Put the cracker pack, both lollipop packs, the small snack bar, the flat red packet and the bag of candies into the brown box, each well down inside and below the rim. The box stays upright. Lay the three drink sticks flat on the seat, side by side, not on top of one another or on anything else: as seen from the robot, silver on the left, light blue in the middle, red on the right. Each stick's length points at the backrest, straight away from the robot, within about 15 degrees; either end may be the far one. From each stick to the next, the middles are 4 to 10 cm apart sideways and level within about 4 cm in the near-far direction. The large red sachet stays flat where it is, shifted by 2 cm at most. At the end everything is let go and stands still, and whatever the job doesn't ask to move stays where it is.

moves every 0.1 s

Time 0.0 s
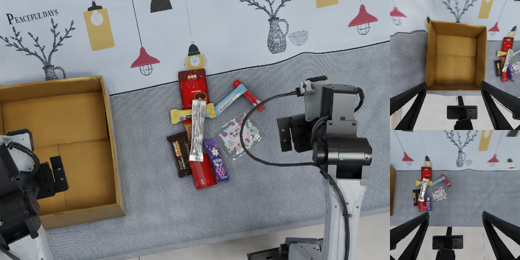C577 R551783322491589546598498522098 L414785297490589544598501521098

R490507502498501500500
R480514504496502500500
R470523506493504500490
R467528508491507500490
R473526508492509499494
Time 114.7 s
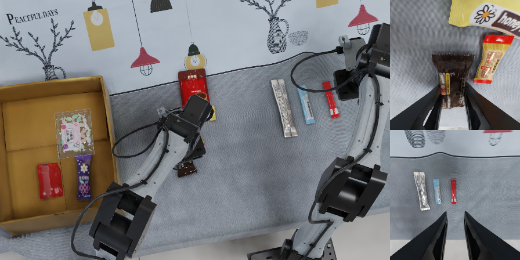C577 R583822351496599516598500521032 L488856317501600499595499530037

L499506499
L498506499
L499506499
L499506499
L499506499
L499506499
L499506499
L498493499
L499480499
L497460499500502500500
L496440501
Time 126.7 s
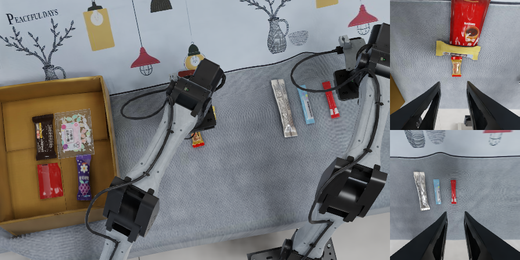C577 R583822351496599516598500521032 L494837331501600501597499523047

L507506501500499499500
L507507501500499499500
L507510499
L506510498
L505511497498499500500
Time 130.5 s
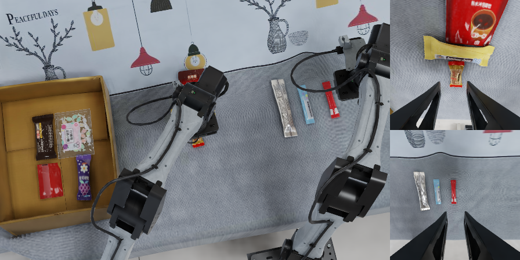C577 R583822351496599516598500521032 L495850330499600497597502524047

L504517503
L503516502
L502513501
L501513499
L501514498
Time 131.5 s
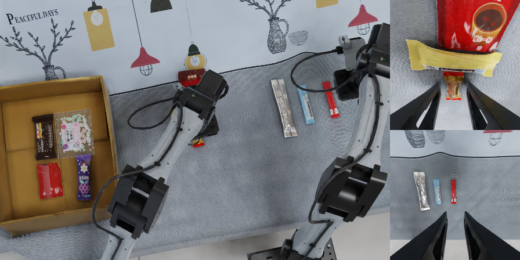C577 R583822351496599516598500521032 L496856332501600500597500524047

L500508497
L500507496
L500507496
L499507496
L499507496
L499507496
L499507496
L499507496
L499506496
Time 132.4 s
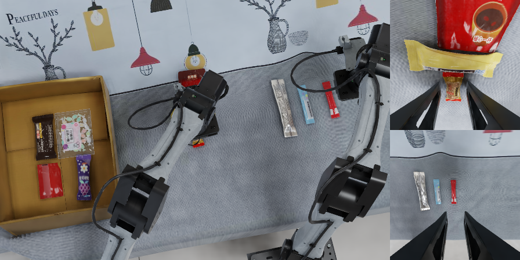C577 R583822351496599516598500521032 L496856332501600500597499524047

L499506496
L499506496499500500495
L499506497499500500495
L499506496499500500495
L499506496499500501495
L499506496499500501495
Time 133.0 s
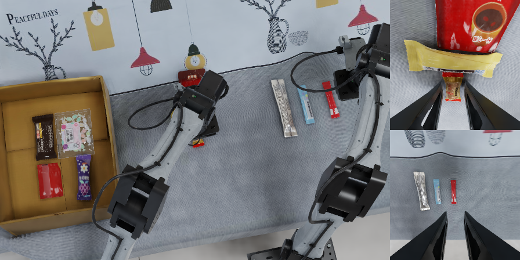C577 R583822351496599516598500521032 L496856332501600500597499524039

L499506496498500501495
L499506496498501500495
L499506496499501500495
L499506496499501500495
L499506496499501500495
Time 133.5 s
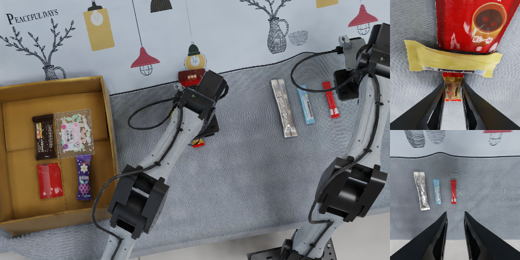C577 R583822351496599516598500521032 L496856332501600500597499524031

L499506495498501501495
L499506495498501501495
L499506496498501500495
L499506496499501500495
L499506496499501500495
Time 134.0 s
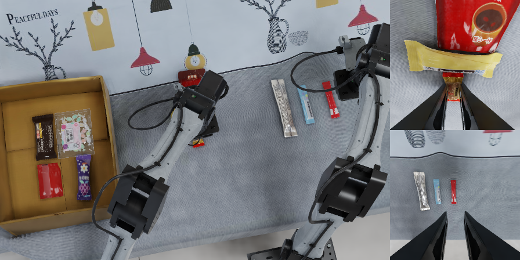C577 R583822351496599516598500521032 L496856332501600500597499524023

L499506496498501500495
L499506495498501501495
L499506496498501501495
L499506496498501500495
L499506496498501500508
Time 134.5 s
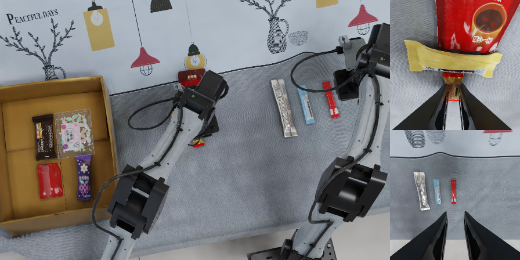C577 R583822351496599516598500521032 L496856332501600500597499524021

L499506496
L499506496
L499506496
L499506496
L499506496
L500506496
L500506496
L499506496
L499493496
L500480496499500500500
L498459496500501500500
L496439496
L489422495503502499500
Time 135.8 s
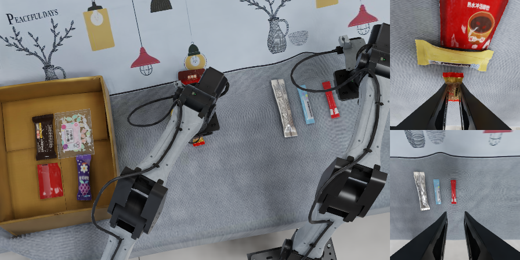C577 R583822351496599516598500521032 L496850332501600500597499524021

L480415490504503499500
L479432486503503500500
L469432484504503500500
L457433484504502500500
L448440482503502501500
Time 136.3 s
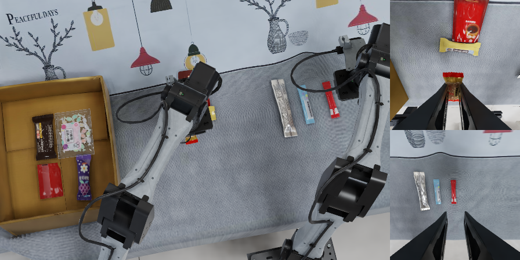C577 R583822351496599516598500521032 L490831329503600503598497522021

L444449479502502501500
L447460476502503502500
L463471481501504502500
L464475482502504502500
L461477482503504501500
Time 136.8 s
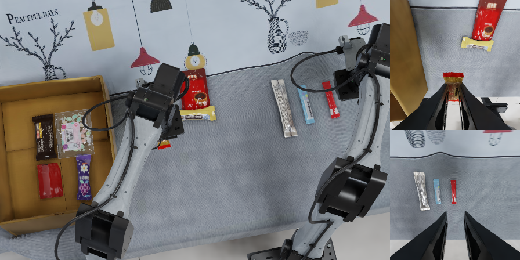C577 R583822351496599516598500521032 L475823323502600502598498521021

L452476479503503502500
L463474488506503501500
L464475490507504500500
L462481488506504501500
L454484485506504501500
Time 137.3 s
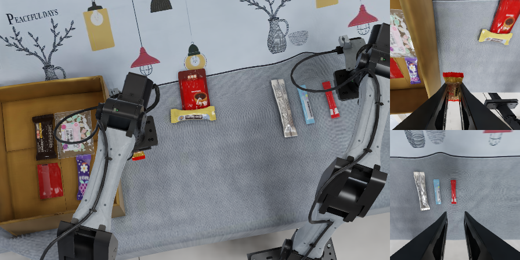C577 R583822351496599516598500521032 L460821316501600500598499520021

L464482492507503501500
L466481492508504501500
L465483491508505501500
L456485486507504501500
L464484491507503501500
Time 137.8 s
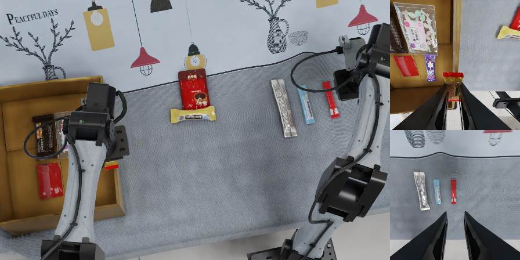C577 R583822351496599516598500521032 L446820312501600500598499519021

L466485492508504501500
L466490490507506502500
L458493486507505502500
L466489491507504502500
L469494493508505502500
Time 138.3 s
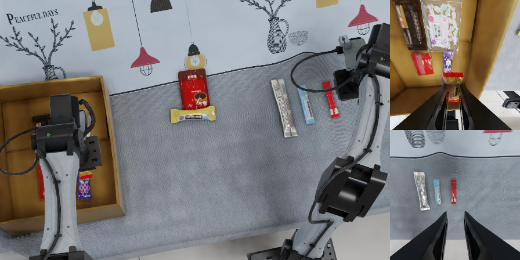C577 R583822351496599516598500521032 L432822307500600501598499518021

L470500493507506502500
L464507489507505502500
L464513492507504502500
L471519496509505502500
L477520500509505502500
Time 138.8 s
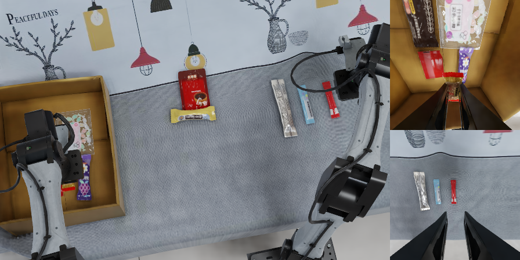C577 R583822351496599516598500521032 L421833301501600499599499516021

L483518504510504502500
L487513509510503503500
L490510511510503503500
L492503510509502502500
L492502509508501502500
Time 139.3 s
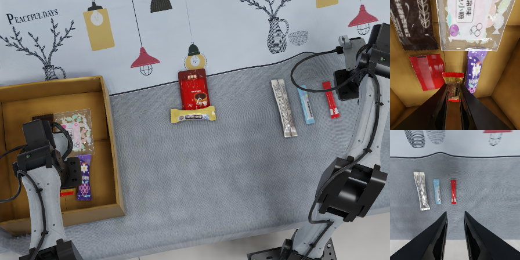C577 R583822351496599516598500521032 L419842300500600502599499513021

L493501508506501502500
L494503506505501501500
L494503506505501501500
L495502504504500501500
L495502504503500501500
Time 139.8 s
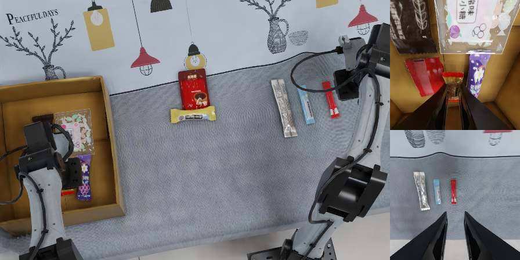C577 R583822351496599516598500521032 L419844301500600504599500513021

L494503504503500501500
L495505504503500501500
L495503503
L495500503503500501500
L495497504503500501500
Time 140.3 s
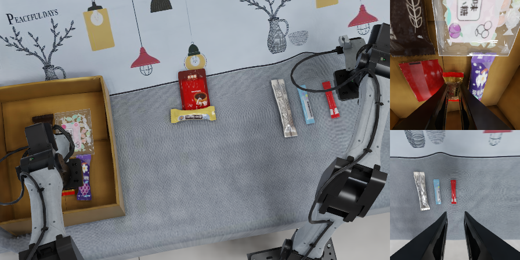C577 R583822351496599516598500521032 L418847301500600504599500513021

L495496503
L495496503
L495496503
L495496503
L495496503
L495496503
L495496503
L496496502
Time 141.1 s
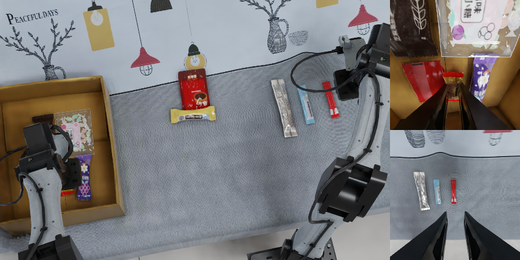C577 R583822351496599516598500521032 L418847301500600505599500513021

L498496502
L499496502
L500496502
L500496502
L500496502
L500496502
L500496502
L500496502
L500496502
L500496502
L500497502
L500497502
L500497502
L500497502
L500497502
L500496502502500500520
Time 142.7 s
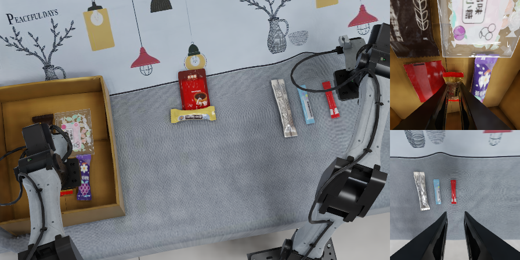C577 R583822351496599516598500521032 L417847301499600505599500513025

L500496502501500500520
L500494501501500500511
L499493501
L500476501
L500460502
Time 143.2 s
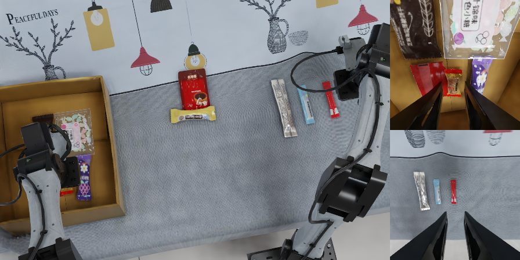C577 R583822351496599516598500521032 L417843303499600509599500513040

L507445502500502500500
L515439499498503499500
L527449498496511498500
L538460500494518498500
L544476501493522497500
